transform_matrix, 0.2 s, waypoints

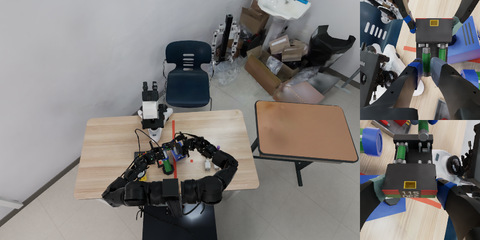R 342 3 174, 24 75 -61, 72 28 63, 54. L 315 59 200, 64 -61 -47, -73 -28 -63, 9. Camera -182 -38 1380, 51 0 -86, -4 -100 -2
right matrix: -0.646 0.723 0.245 0.342 0.595 0.277 0.754 0.003 0.478 0.633 -0.609 0.174; gripper: 0.054
left matrix: -0.252 -0.728 0.637 0.315 -0.739 -0.280 -0.613 0.059 0.625 -0.625 -0.468 0.200; gripper: 0.009

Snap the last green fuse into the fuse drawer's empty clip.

right matrix: -0.646 0.723 0.245 0.342 0.595 0.277 0.754 0.003 0.477 0.633 -0.609 0.174; gripper: 0.013
left matrix: -0.276 -0.722 0.634 0.321 -0.740 -0.261 -0.620 0.056 0.613 -0.641 -0.463 0.198; gripper: 0.000
